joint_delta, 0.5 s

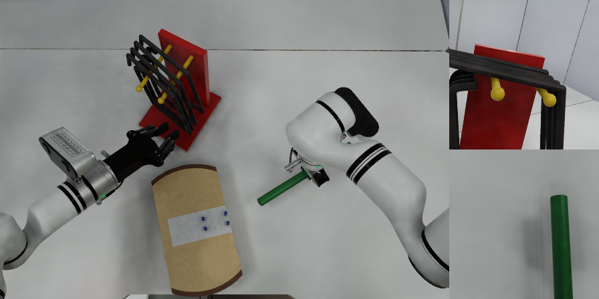R joints 59 108 -117 -47 -139 -81 276, 406 -186 48, 9 -14 -99, -85 -53 0, 18. L joints -11 -112 101 61 60 40 -87, 453 100 149, 67 -68 -29, -64 -73 22, 22. Camera 156 -1 864, 34 -1 -94, 0 -100 1

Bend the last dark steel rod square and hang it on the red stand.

R508525493562491545488482 L587560515611504514452501
